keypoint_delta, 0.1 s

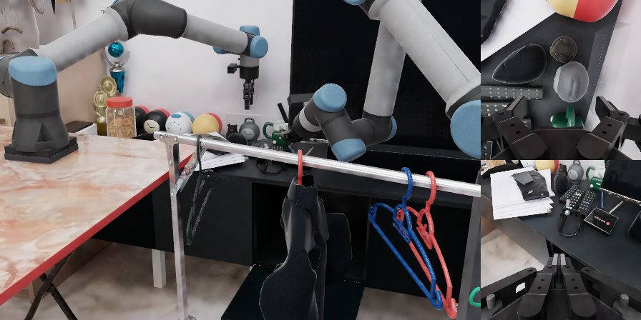R 153 474 1593, -26 62 74, 94 0 33, 1. L 32 494 2147, -1 100 0, 13 1 99, 85. Camera 1213, 0 32 95, 100 0 0

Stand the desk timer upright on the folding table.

R500500500504499502495499499 L502501499500501500500501500
